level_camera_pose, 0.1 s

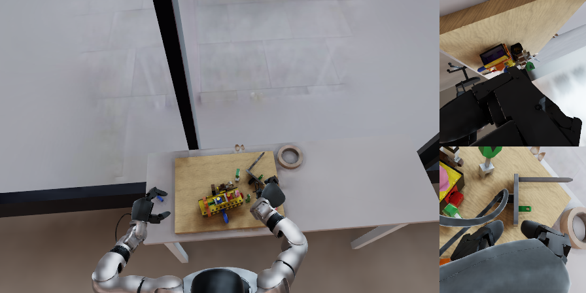R 149 1099 435, -22 76 61, 65 -35 67, 24, tips -11 61 126, -12 93 124, -47 34 57. L -219 1021 343, 87 38 30, -13 -41 90, 54, tips 30 45 122, 32 108 127, 51 33 44. Camera 1173, -2 87 49, 100 2 0
R537775359478576561565465567024t500500500i500500500m500500500 L445755336587538530487459590054t500500500i500500500m500500500

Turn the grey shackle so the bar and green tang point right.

R537774360481577561567464565021 L445755336587538531486459590060t500501500i500499500
